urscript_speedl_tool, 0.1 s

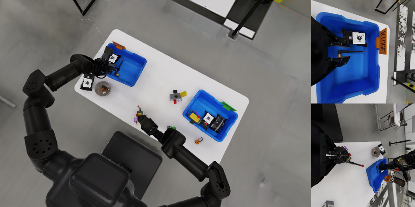R -105 1032 88, -51 70 49, 70 0 72, 0. L -296 1094 465, 19 90 38, 89 0 -45, 36. Camera 1152, 0 98 17, 100 0 0

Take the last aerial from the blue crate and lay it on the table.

speedl(in_tool([0.000, 0.000, 0.000, 0.00, 0.00, 0.00]), a=5) # right
rq_move(255) # right
speedl(in_tool([-0.008, 0.001, 0.056, 0.00, 0.00, 0.00]), a=5) # left
rq_move(167) # left
